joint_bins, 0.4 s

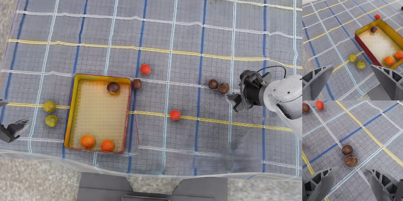R joints -34 -27 2 -87 53 26 22, 451 -246 68, 33 39 -86, 77 -64 0, 55. L joints 135 -46 -131 -119 -15 42 -54, 300 373 171, 49 -30 -82, -53 -85 0, 75. Camera 148 -12 1035, 25 2 -97, 10 -100 0

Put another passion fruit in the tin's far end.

119 97 125 163 126 117 124 162 128 128 128 128 128 128 128 241
